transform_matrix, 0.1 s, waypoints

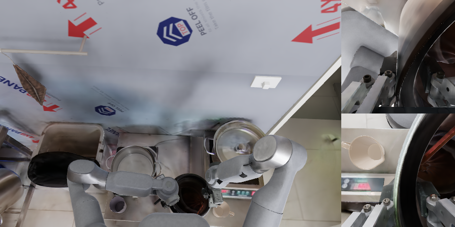R 273 -192 285, -12 -2 -99, -12 99 0, 24. L 228 6 285, -8 -6 -100, 52 -85 1, 25. Camera 57 13 1550, 50 1 -87, 4 -100 1
right matrix: -0.985 -0.117 -0.125 0.273 -0.116 0.993 -0.019 -0.192 0.126 -0.004 -0.992 0.285; gripper: 0.024
left matrix: 0.852 0.519 -0.075 0.228 0.516 -0.855 -0.058 0.006 -0.095 0.011 -0.995 0.285; gripper: 0.025

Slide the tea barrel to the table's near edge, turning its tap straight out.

right matrix: -0.983 -0.143 -0.116 0.282 -0.143 0.990 -0.013 -0.187 0.117 0.003 -0.993 0.284; gripper: 0.000
left matrix: 0.849 0.521 -0.085 0.217 0.517 -0.853 -0.066 0.002 -0.107 0.012 -0.994 0.285; gripper: 0.001
